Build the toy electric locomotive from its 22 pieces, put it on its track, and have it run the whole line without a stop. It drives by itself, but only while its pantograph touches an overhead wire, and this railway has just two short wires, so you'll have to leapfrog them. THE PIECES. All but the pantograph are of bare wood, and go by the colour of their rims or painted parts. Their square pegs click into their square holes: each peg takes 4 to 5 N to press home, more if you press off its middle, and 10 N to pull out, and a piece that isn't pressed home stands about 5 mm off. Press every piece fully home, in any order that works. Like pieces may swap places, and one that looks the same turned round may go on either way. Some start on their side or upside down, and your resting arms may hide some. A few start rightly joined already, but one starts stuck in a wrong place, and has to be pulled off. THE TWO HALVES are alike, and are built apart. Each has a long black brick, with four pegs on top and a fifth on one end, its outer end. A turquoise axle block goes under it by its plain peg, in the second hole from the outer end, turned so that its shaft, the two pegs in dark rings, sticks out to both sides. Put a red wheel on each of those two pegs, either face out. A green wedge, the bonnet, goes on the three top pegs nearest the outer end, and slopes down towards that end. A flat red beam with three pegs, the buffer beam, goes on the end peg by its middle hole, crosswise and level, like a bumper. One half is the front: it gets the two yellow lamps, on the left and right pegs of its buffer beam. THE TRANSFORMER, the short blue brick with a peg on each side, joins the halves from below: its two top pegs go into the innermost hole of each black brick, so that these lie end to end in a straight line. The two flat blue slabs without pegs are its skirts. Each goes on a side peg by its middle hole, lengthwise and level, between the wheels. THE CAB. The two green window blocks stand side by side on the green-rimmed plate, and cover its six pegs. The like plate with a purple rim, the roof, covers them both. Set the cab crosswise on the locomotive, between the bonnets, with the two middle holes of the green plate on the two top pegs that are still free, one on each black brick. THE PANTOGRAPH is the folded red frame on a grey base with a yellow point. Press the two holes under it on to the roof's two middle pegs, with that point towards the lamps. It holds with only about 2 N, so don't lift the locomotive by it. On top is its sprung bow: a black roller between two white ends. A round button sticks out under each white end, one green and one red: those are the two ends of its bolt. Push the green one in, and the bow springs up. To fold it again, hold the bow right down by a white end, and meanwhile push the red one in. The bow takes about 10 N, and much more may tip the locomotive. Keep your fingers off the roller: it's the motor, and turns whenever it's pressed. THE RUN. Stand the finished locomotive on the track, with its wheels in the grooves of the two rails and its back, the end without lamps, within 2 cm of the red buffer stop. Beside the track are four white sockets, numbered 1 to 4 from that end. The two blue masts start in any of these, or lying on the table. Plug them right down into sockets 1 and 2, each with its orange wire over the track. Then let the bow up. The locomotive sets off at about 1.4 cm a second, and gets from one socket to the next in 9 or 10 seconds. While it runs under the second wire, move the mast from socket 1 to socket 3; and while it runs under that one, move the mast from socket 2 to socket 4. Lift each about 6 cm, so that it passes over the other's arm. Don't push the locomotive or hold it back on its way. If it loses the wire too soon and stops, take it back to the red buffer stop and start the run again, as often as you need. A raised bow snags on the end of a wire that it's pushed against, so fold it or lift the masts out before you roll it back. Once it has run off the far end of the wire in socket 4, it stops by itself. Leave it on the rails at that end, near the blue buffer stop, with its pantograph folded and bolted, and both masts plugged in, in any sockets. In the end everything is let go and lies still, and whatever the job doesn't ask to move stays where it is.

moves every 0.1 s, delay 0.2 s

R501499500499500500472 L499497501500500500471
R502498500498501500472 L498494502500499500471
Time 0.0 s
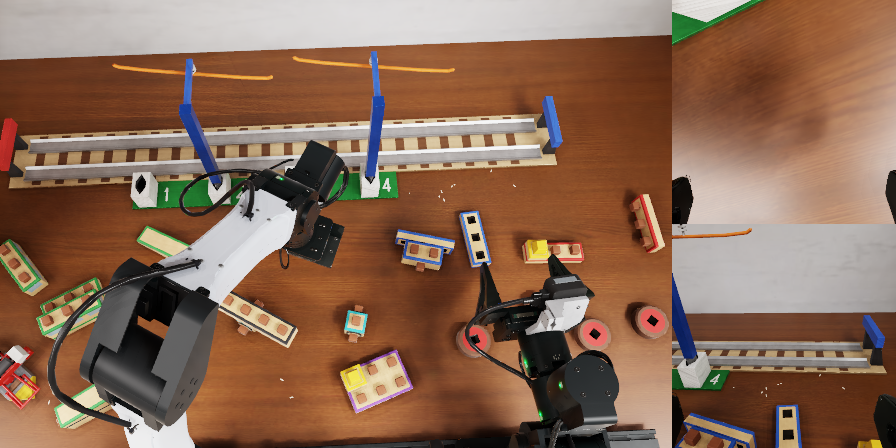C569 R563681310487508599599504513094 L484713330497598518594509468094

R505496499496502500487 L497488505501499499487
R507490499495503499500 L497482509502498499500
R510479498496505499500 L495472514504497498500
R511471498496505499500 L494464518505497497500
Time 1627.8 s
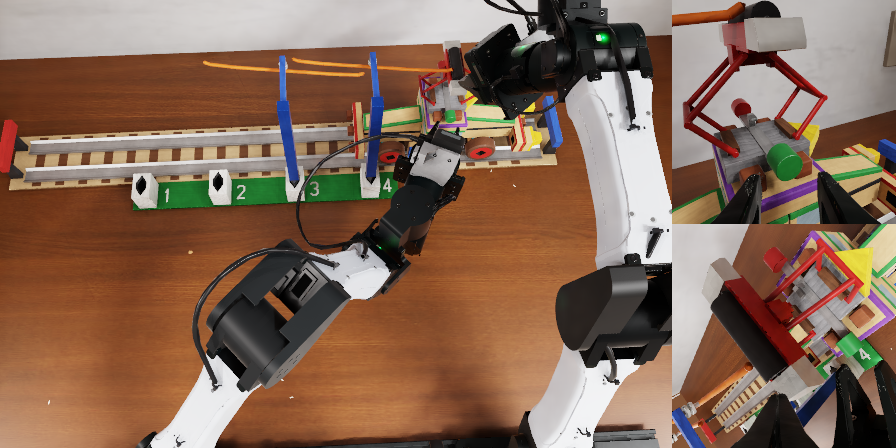C569 R544662369459579546552562441000 L543683364539495592592501461029

R499503501 L502500507
R498503500 L502500506
R498501500 L502501505
R498500500 L501501504
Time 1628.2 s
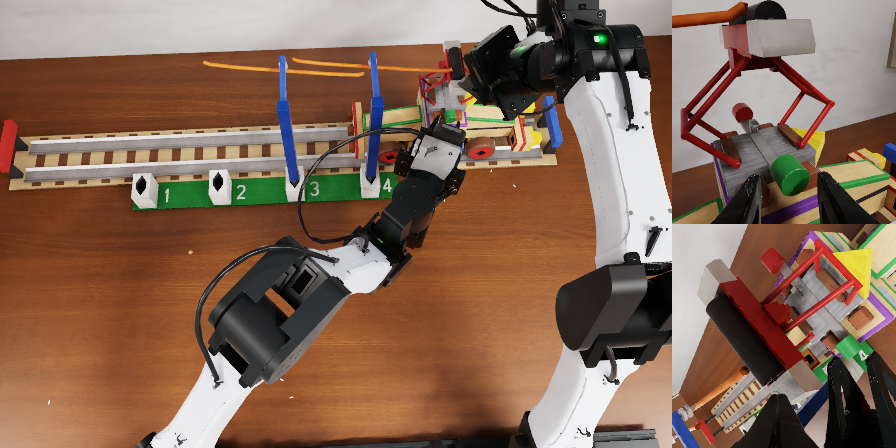C569 R544663369459579546552561440000 L543683367539495592592501461029

R498499500 L501501503
R498499500 L501501502
R498498500
R498497500
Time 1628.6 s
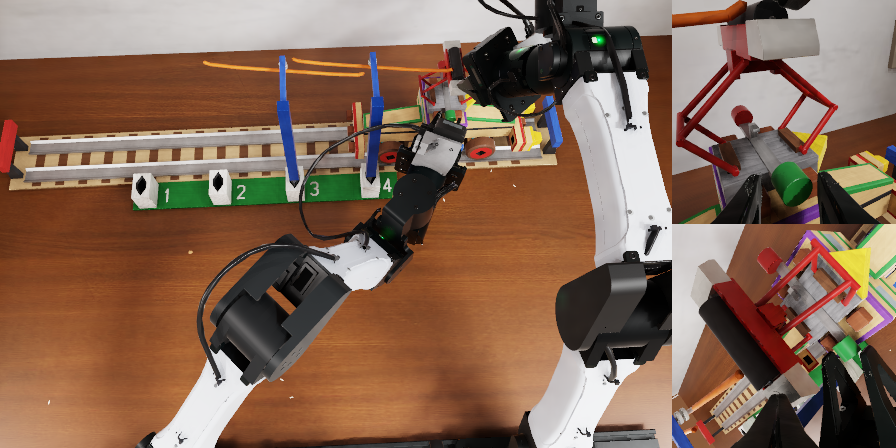C569 R544664369460579546552561440000 L544683368539495592592501461029

R498497500
R499497500
R499497500
R499497500
R499497500
R499497500
R499497500
R499498500
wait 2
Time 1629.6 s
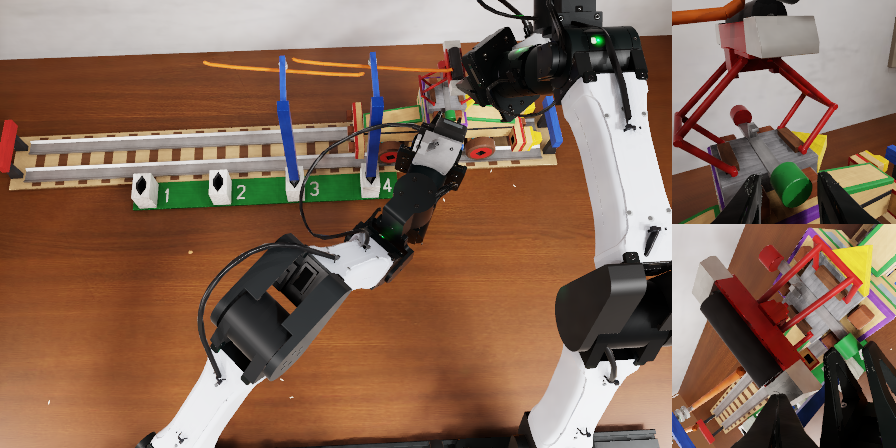C569 R544664369459579546552561440000 L544683368539495592592501461029

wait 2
R500500501500500500504 L499500500500499500494
L498500501500499500494
L498500501500499500489
L498500501500499500489
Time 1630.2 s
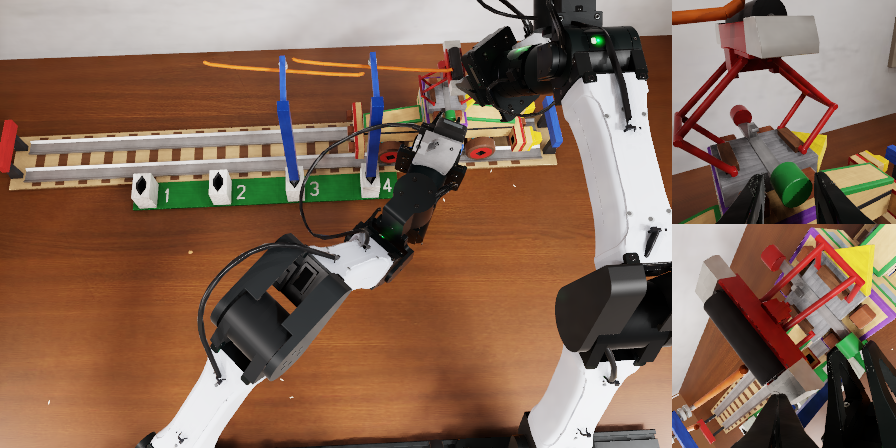C569 R544664369459579546552562441000 L544683368539495592592501461024

R500501500 L498500501500499500490
R501502500 L498500501500498500490
R501505500 L498500501500498500494
R501507499498500499500 L498500501500499500494
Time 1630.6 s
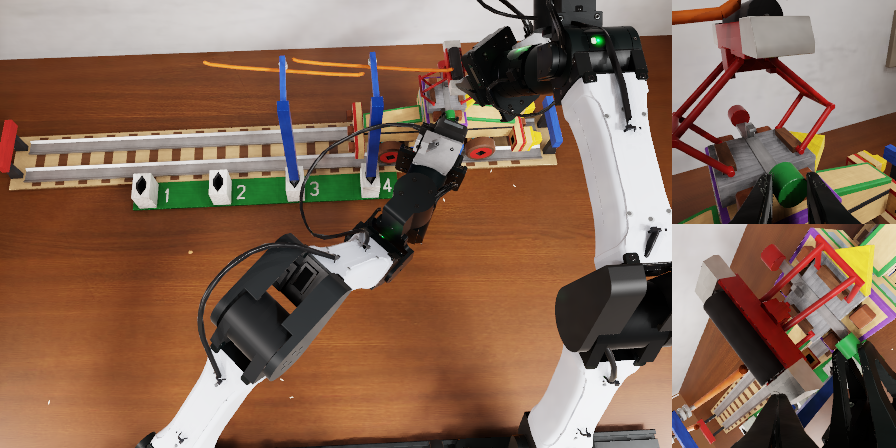C569 R544664369459579546552562441000 L544683368540495592592501460018

R502510498497501499500 L498500500500499500494
R502512498496501499500 L498500500500499499504
R502512498496501499500 L498500501
R502514498496500499500 L498500500
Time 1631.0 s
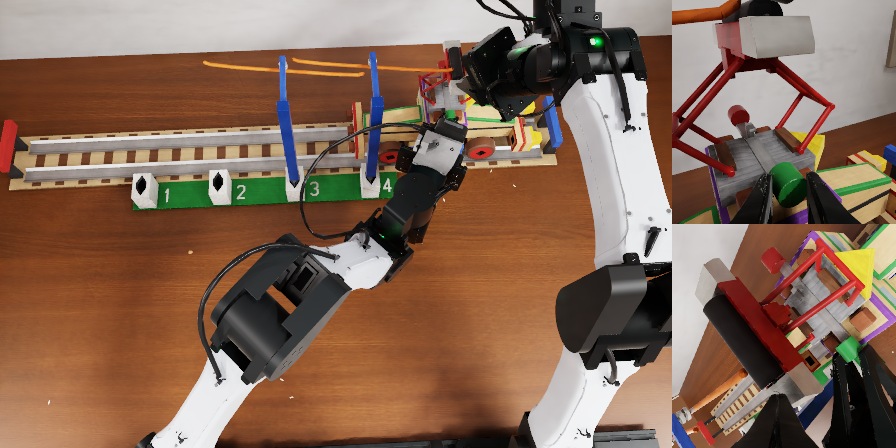C569 R544664370460579547552562441000 L544683368540495592592501460018

R502516497495500499500
R502517497495500499500 L498500500
R502515498495500499500 L498500501
R502515498495500499500 L498500500
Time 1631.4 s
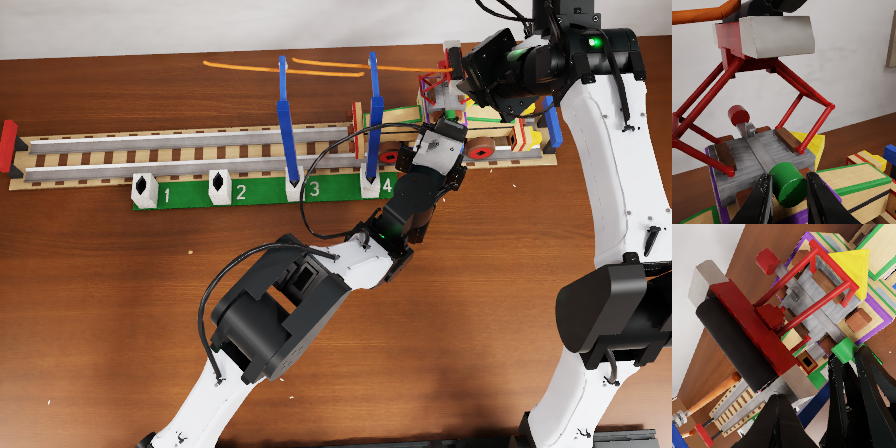C569 R544665370460579547552561440000 L544683368540495592592501460018

R502515498496500499500
R502515498496500499500 L498500501
R502515498495500499500 L498500500
R502515498495500499500
R502515498495500499500 L498500501
R502515498495500499500
R502515498495501499500
R502515498495500499500
R502515498495500499500
R502515498495500499500
R502515498495500499500
R502515498495500499500
R501514498496500499500
R501514499496500499500
R502514499496500499500
R501514499496500499500
R501513499496500499500
R501513499496500499500
R501513499496500499500
R501513500496500499500
R501513500496500499500
R501513500497500499500
R501513500497500499500
R501513499496500499500
R501514499496500499500
R501513500497500499500
R501513500496500499500
R502513499496501499500
R501513500497500499500
R501513500497500499500
R501513499496500499500
R502514499496500499500
R501513500497500499500
R501513499497500499500
R502513499496500499500
R502514498496500499500
R502513500497500499500
R503520500495501498500
R504528500494501497500
R505536499493501496500
R505544497491502495500
R506551496488502494500
R507556496486502492500
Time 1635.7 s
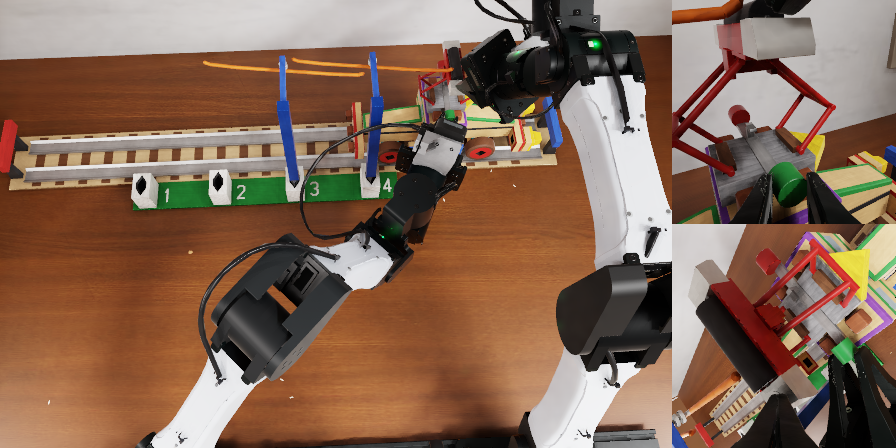C569 R544665370460579547552562441000 L544683368539495592592501461018

R508558496487502494500
R509562495489502495500
R509564494487502494500
R510561492484502492500
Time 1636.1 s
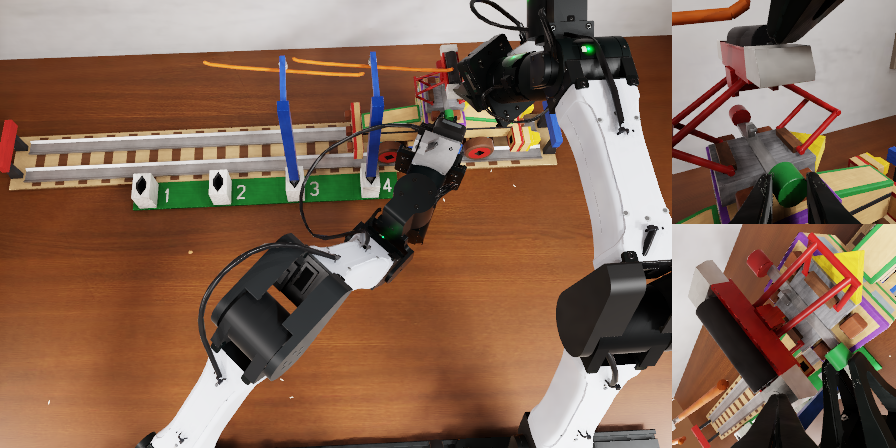C569 R544668370461579547552561441000 L544683369538495592592500462018

R510559493483502491500
R511561492482502490500
R511560492485503492500
R511558491487503493500
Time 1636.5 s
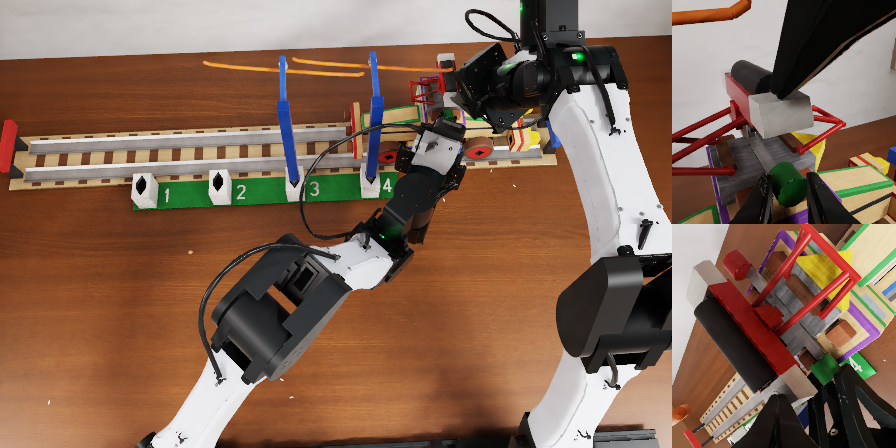C569 R544673370461580545553559439000 L544683369538495592592500462018

R512557490489503495500
R512552489490503496500
R512549488487503494500
R511550488484503493500
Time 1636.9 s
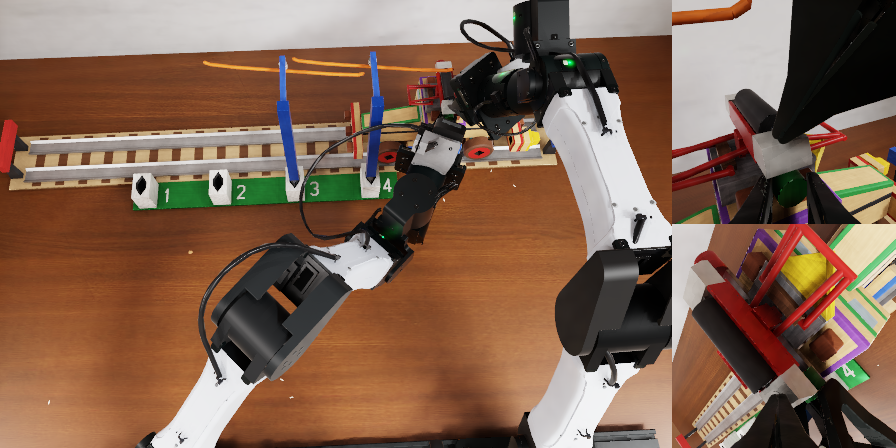C569 R544677370462581545553559439000 L544683369538495592592500462018

R511549489482503491500 L504500497
R512549490481503490500 L506500495
R512549491484503492500 L506500493500499501500
R512549491488503494500 L506500492500498501500
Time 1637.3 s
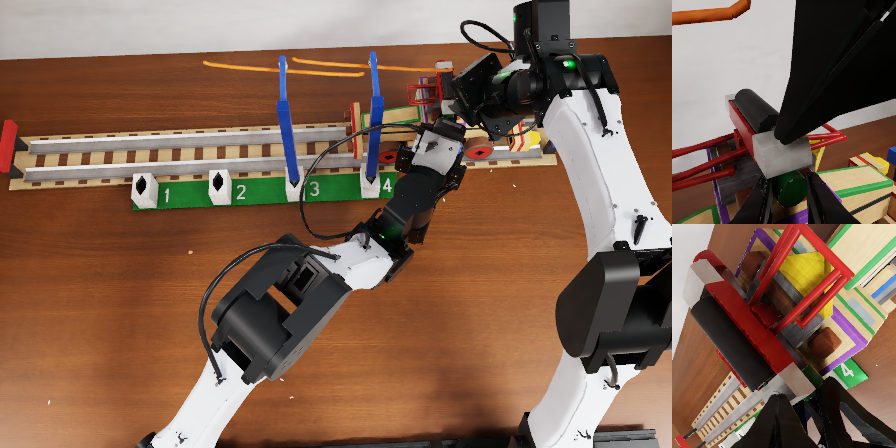C569 R544677369463582544553557438000 L544683369538495592592500462018

R512549490490503496500 L505500491500496501500
R512550490491503497500 L506500489500495500500
R511549490487503495500 L506500489500495500500
R510549490484503493500 L507500489500496501500
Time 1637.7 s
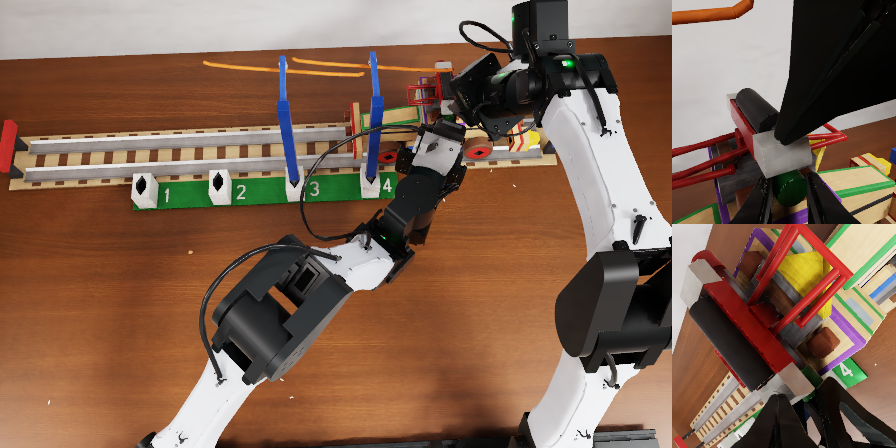C569 R543677369462581545553558439000 L543683368536495593593500464018

R511548491483503492500 L507500490
R512548492483503491500 L507499492
R514548493486503492500 L507499492
R514548494489503493500 L507499492
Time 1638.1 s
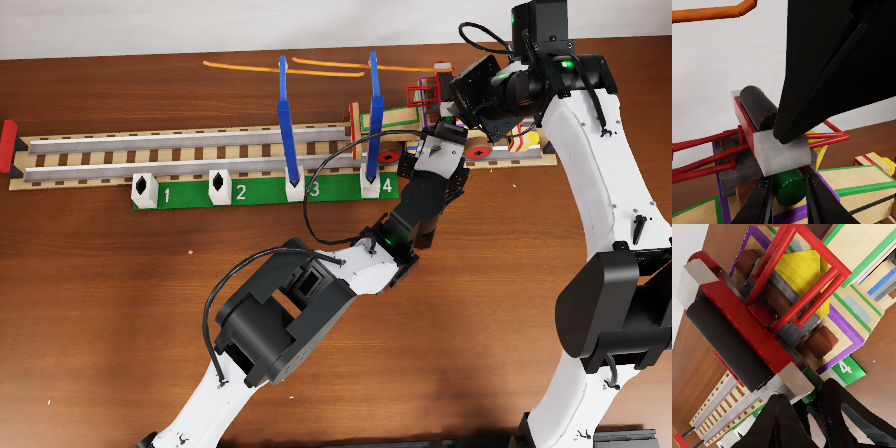C569 R543678369462582543553557438000 L543684367532495594595500468018

R513541495490503494500 L507499493
R511535494491503495500 L507499493
R510530495491502495500 L507499493
R510530495491502495500 L507499493
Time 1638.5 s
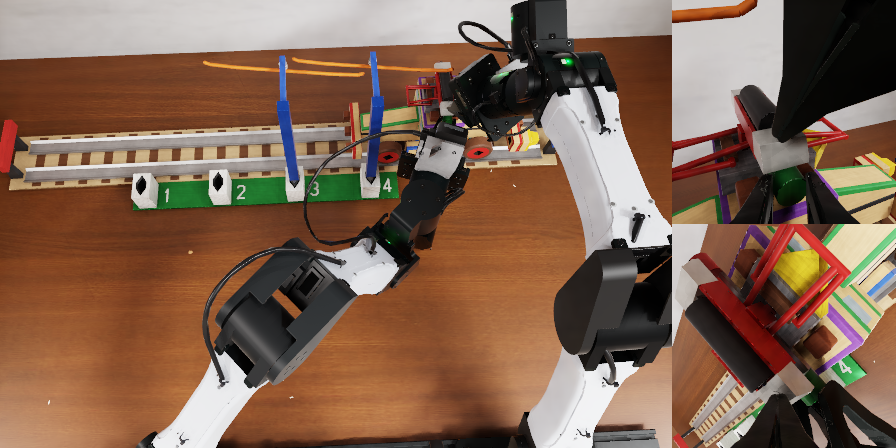C569 R543678369462582543553557438000 L543684367532495595595500468018

R509526497493502496500 L507499493
R508524498494502496500 L507499494501501501500
R507522498495502497500 L505499496
R507519499496502497500 L505499497
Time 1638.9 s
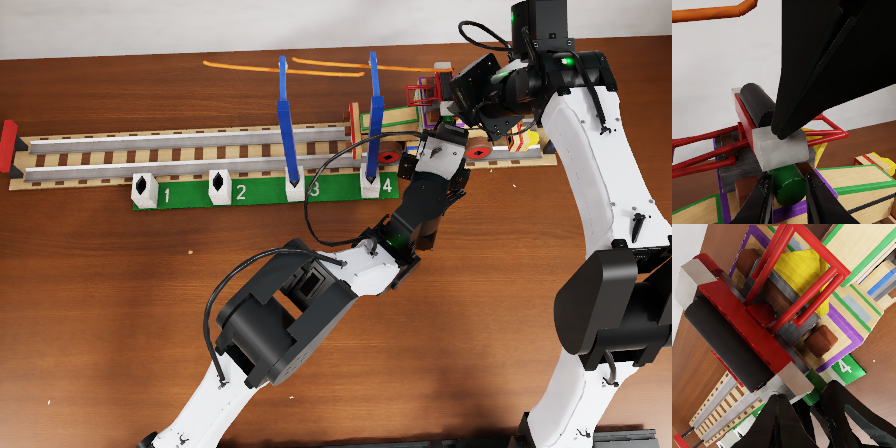C569 R543677369462582542553557437000 L543684367531495595595500469017

R506517499497501498500 L505499497
R506515499497501498500 L505499497
R506515499497501498500 L505499497
R505515499497501498500 L505499497
R505515499497501498500 L505499497
R505515499497501498500 L505499497
R506515499497501498500 L504499498
R506515499497501498500 L504499498
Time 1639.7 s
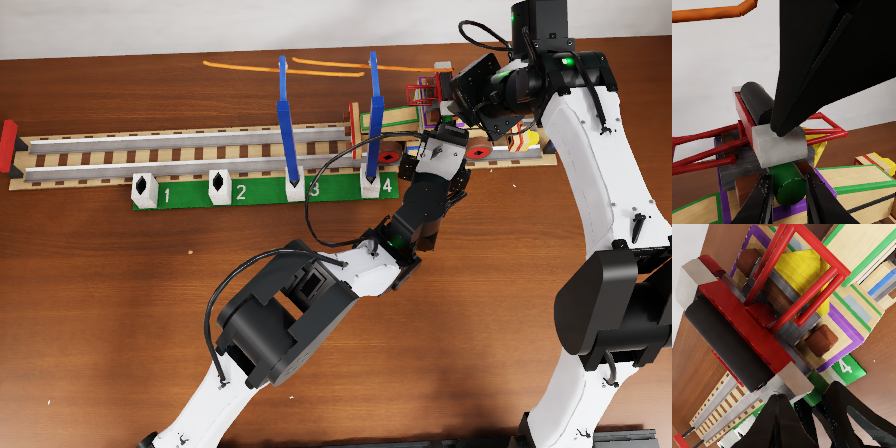C569 R543677369462582543553557438000 L543684367531495595595500469017

R505515499497501498500 L504499498
R504515499497501498500 L504499498
R504515499497501498500 L504499498
R504515499497501498500 L504499498
R505515499497501498500 L503499498
R505515499497501498500 L503499499
R505515499497501498500 L503499499
R504515499497501498500 L503499499
R504515498497501498500 L503499499
R505515499497501498500 L503499499
R505515499497501498500 L503499499
R504515499497501498500 L503499499
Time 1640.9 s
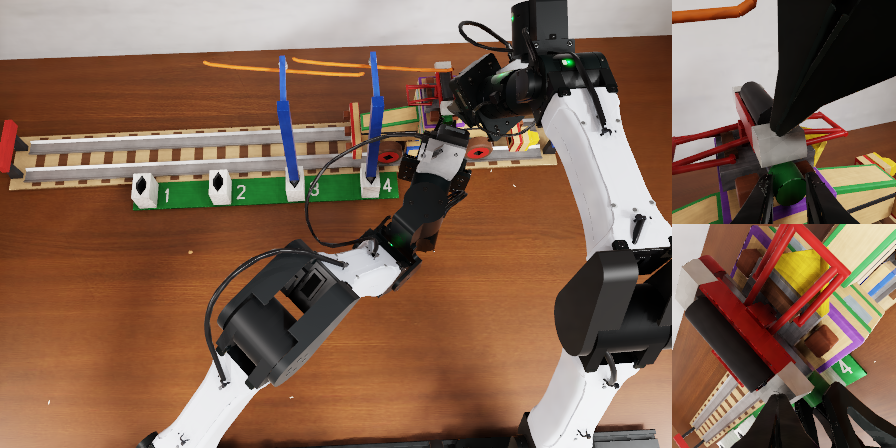C569 R543677369462582543553557438000 L543684367530495595595500470017

R504515499496501498500 L503499499
R505515499496501498500 L503499499
R507522497493502497500 L503499499
R509528495490502495500 L503499499
R509535495490502495500 L502499498
R508541495490502496500 L501499498
R508544494489502495500 L500500498499500499500
R508546493487502494500 L500500497
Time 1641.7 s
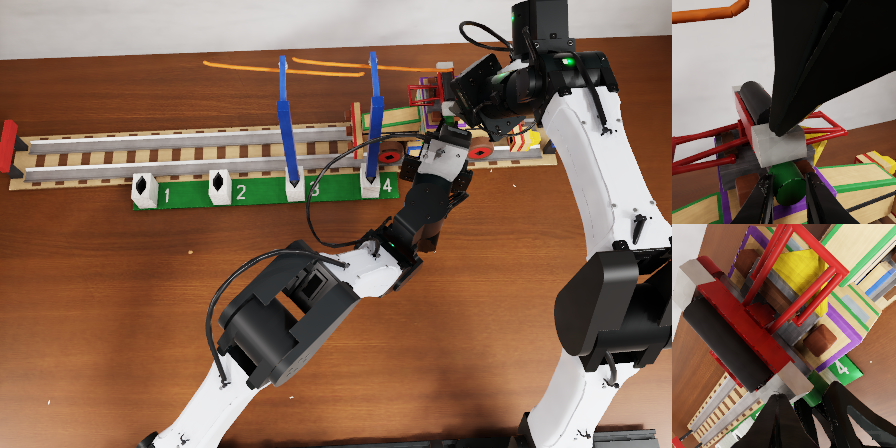C569 R544677369464583543554556437000 L544684366531495595595501469017

R509545493488502495500 L500499497499499499500
R510544493490502497500 L500499496
R510545493489502496500 L500499496
R507545492487502495500 L500499497
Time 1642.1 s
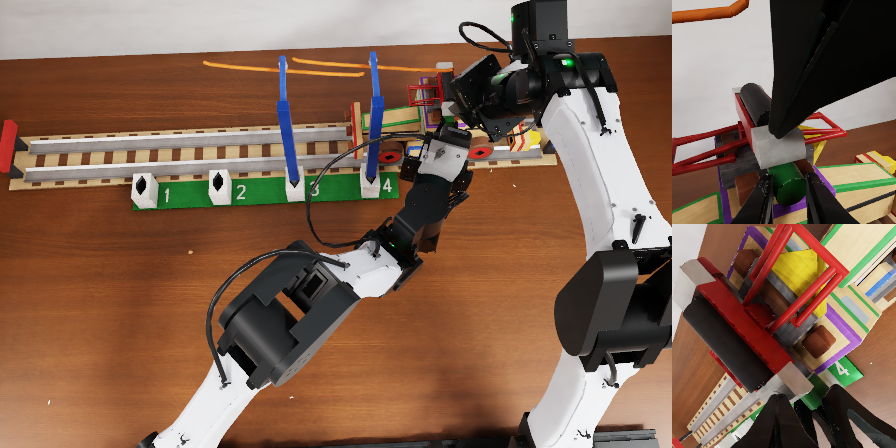C569 R544678369464582543554557437000 L544684366531495595595501469017

R507545492487502495500 L500499497
R508544493488502496500 L500499497
R508538494489502496500 L500499498
R507532495490501497500 L500499498
R506529496490501497500 L500499498
R505526497492501497500 L500499498
R503523498493501498500
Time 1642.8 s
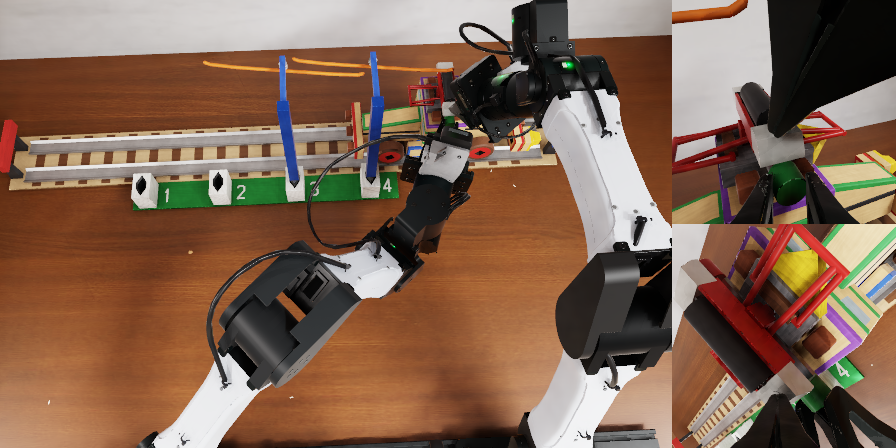C569 R544678369464582544554557438000 L544684366530495595595501470017

R503521499494500499500
R503518500496500499500
R501515501497500500500 L499499499
R500513501
R501514500497500500500
R501513500497500500500
R501514500497500500500
R501514500497500500500
R501514500497500500500
R502515500497500500500
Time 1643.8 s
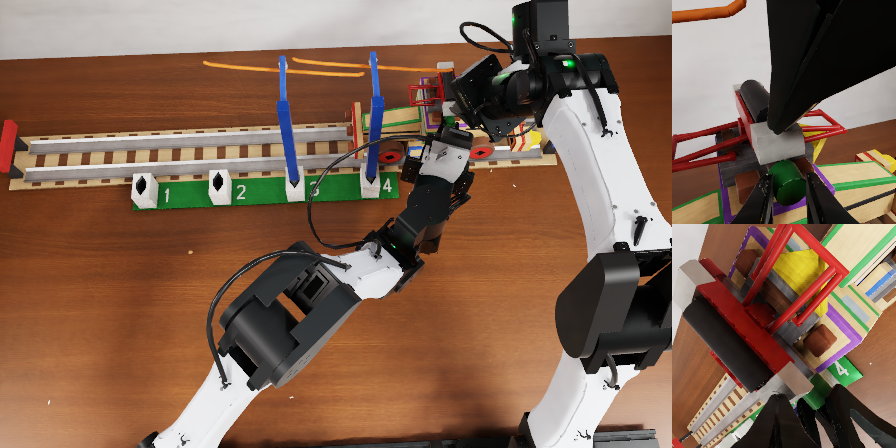C569 R544677369464583543554557437000 L544684366530495595595501470017

R501515500496500500500
R501515500496500500500
R501514500497500500500
R501514500497500500500
R501515500496500500500
R501515500496500500500
R501514500497500500500
R502514500497500500500
R502515500497500500500
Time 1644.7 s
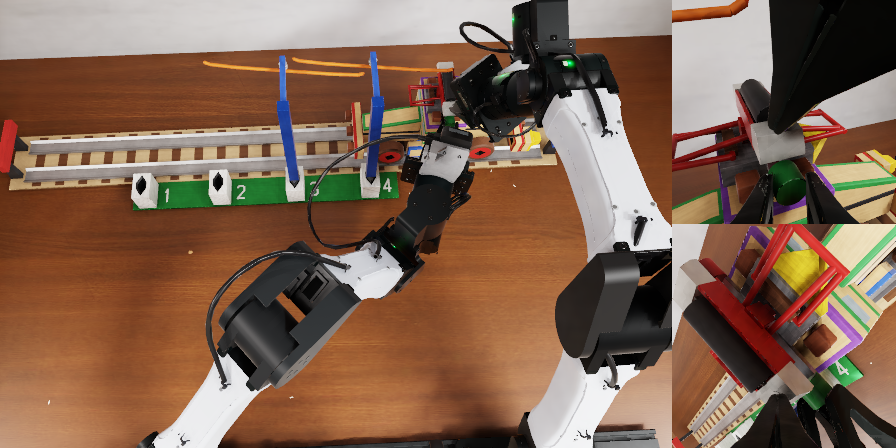C569 R544677369464582543554557437000 L544684366530496595595500470017

R502515500497500499500
R502515500497500499500
R502515500497500499500
R503515500497500499500
R503515500497500499490 L501500500501500500514
R502515500497500499500 L501500500501500500511
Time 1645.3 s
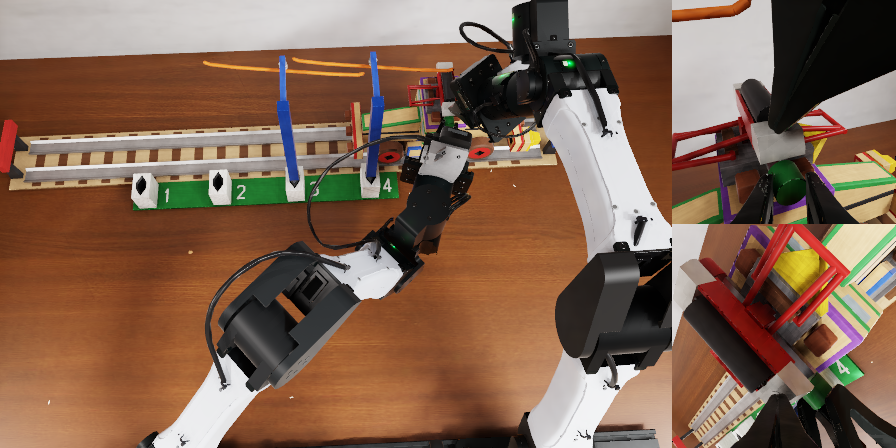C569 R544677368463582543554557438000 L544684366530496595595500470017

R502515500496500499500 L500499501501500501506
R502515500496500499500 L495500506
R503514500497500499500 L495499506
R503514501497500499500 L495499506
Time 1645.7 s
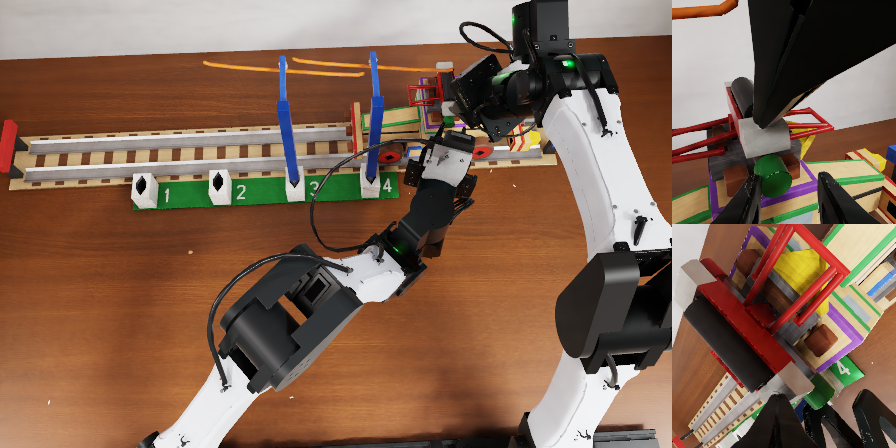C569 R544677369463582544554557438000 L545684364531496595595499469029

R501506501499500501500 L495499506
R499497502502499502500 L495500506
R499488502504499504500 L494499503
R499480501506499506500 L494499500
R502471499509499508500 L492499493
R505461497512500510500 L490496489
R509452493513500511500 L487495483
R511445489514499511500 L484495480501497501500
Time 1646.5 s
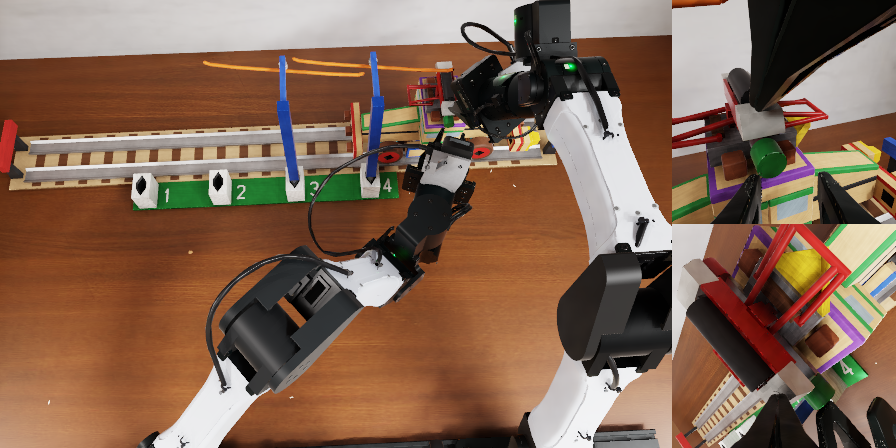C569 R544677369461581545552559439000 L545685361532496595595499468029

R515445482514499511500 L481496476501496501500
R518449476513498510500 L480496473501495501500
R520455471511497508500 L480496476501494502500
R520459469511496506500 L480497479501494502500
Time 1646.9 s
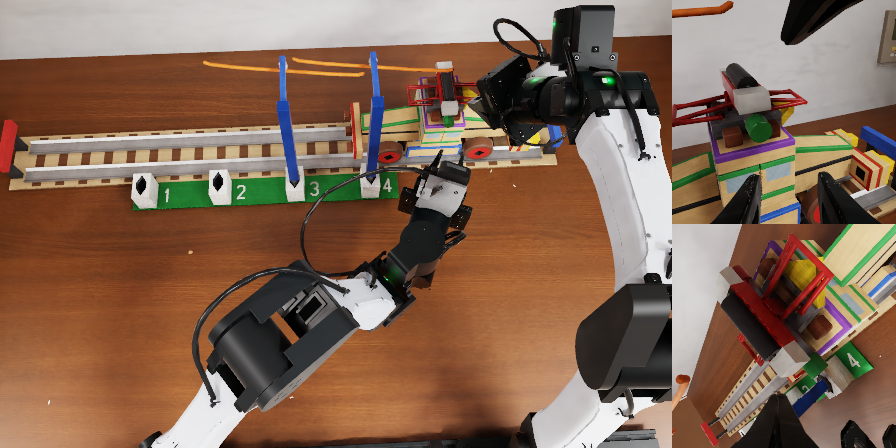C569 R550669364457574552546567442000 L543684351535496593593499464029

R515466473510495505500 L481497488501494502500
R513469474509495504500 L482498492501493502500
R511473476508495503500 L484498495501493502500
R511474477508495503500 L485498495501494502500
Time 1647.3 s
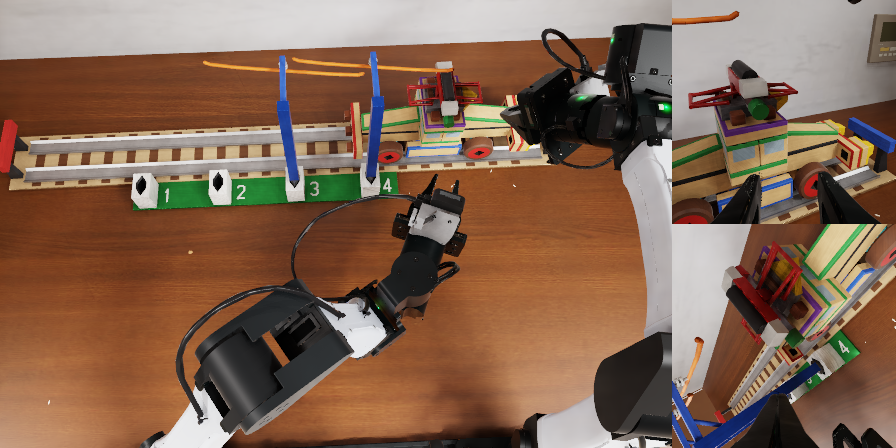C569 R558662355455571555542571443000 L541684341536496593593498464029

R507474483509495502500 L486498499501494502500
R505475486509495502500 L487498501501494502500
R503477487508496502500 L488498503501494502500
R503478488508496502500 L489498503501495502500
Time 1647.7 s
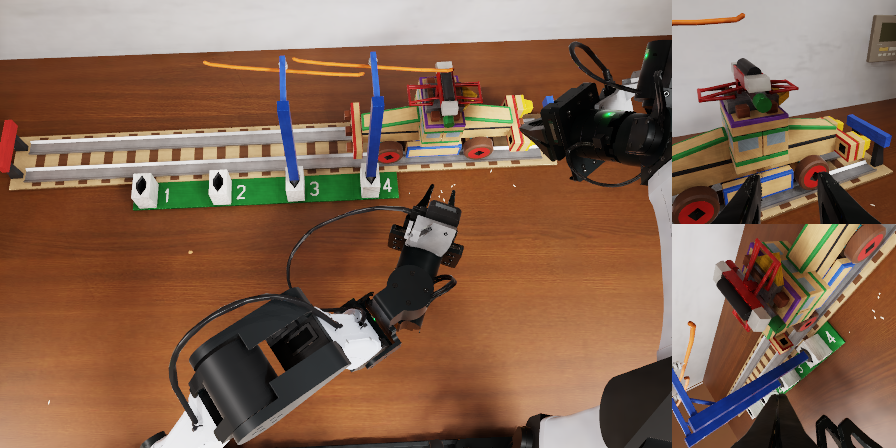C569 R563660349454570554542571444000 L539683337535496594594498465029

R502477489508496502500 L489498504502495502500
R501478490508497502500 L489498504502495502500
R501478490508497502500 L490499504501495503500
R501478490508497502500 L490499504501495503500
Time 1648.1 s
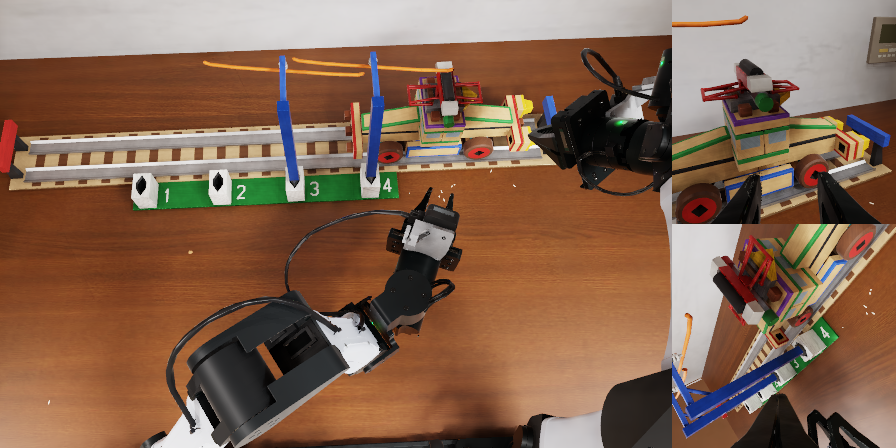C569 R565660346453570554542571444000 L538683336535495594594498465029

R500479492508497502500 L490498505501495503500
R498479494508497502500 L490499507501495503500
R497480496508497502500 L491499507501495503500
R497480496507497502500 L491499507501495503500
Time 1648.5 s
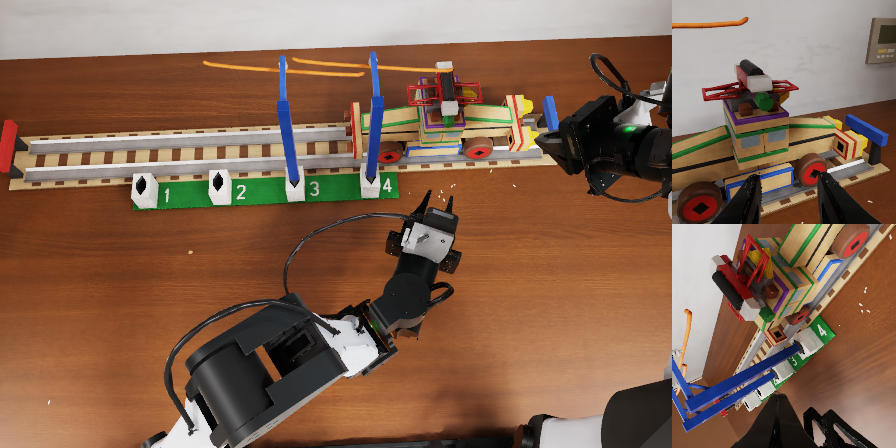C569 R566659344453570554542572445000 L538683335535495594594498465029

R497480497507497502500 L491499507501495503500
R497480497507497502500 L491500508501495503500
R498479499508497502500 L491500508501495503500
R498479499508498502500 L491501507501495503500
